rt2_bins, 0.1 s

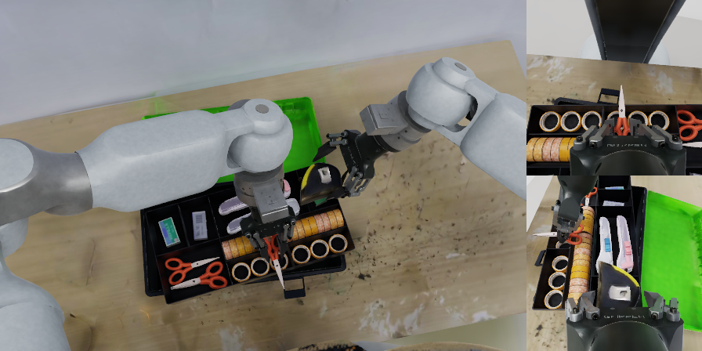R 393 -128 144, -3 54 -84, 100 7 1, 75. L 273 -12 126, -42 -3 -91, -7 100 0, 23. Camera 86 51 1118, 33 -7 -94, -22 -98 0

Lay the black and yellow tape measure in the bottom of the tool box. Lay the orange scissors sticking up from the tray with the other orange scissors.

0 128 128 128 128 128 128 170 128 128 128 129 128 128 255
